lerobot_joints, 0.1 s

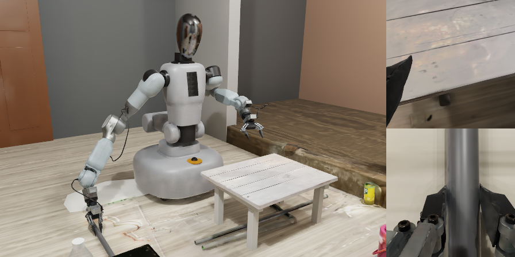R joints -76 53 49 40 11 -2 -39, 202 -650 12, 49 0 -87, -1 -100 0, 26. L joints 123 -65 -69 -135 -33 26 23, 288 336 403, 76 -20 -62, -25 -97 1, 92. Camera 1815 -1054 1014, -82 50 -26, 52 85 0
{"right_j1.pos": -76.1, "right_j2.pos": 52.9, "right_j3.pos": 49.3, "right_j4.pos": 39.7, "right_j5.pos": 11.1, "right_j6.pos": -2.4, "right_j7.pos": -39.3, "right_grip.pos": 29, "left_j1.pos": 122.8, "left_j2.pos": -65.5, "left_j3.pos": -69.4, "left_j4.pos": -135.0, "left_j5.pos": -33.1, "left_j6.pos": 26.5, "left_j7.pos": 23.4, "left_grip.pos": 100}

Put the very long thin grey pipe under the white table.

{"right_j1.pos": -80.0, "right_j2.pos": 52.7, "right_j3.pos": 51.2, "right_j4.pos": 45.7, "right_j5.pos": 12.3, "right_j6.pos": -5.7, "right_j7.pos": -39.3, "right_grip.pos": 0, "left_j1.pos": 122.8, "left_j2.pos": -65.5, "left_j3.pos": -69.4, "left_j4.pos": -135.0, "left_j5.pos": -33.1, "left_j6.pos": 26.5, "left_j7.pos": 23.4, "left_grip.pos": 100}
